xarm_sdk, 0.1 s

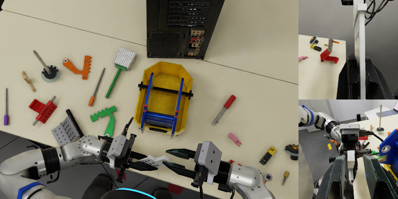R 194 -40 233, 0 98 -19, 99 -3 -17, 23. L 176 -10 154, 0 -100 9, -99 1 17, 4. Camera 81 -28 942, 31 10 -95, 30 -96 0
right.set_servo_cartesian([193.6, -40.1, 233.2, -139.0, -75.2, 48.3])
right.set_gripper_position(236)
left.set_servo_cartesian([175.8, -10.3, 153.7, 62.4, -78.8, 27.4])
left.set_gripper_position(41)

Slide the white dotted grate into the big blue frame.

right.set_servo_cartesian([192.7, -37.3, 231.2, -141.7, -75.0, 51.5])
right.set_gripper_position(239)
left.set_gripper_position(0)
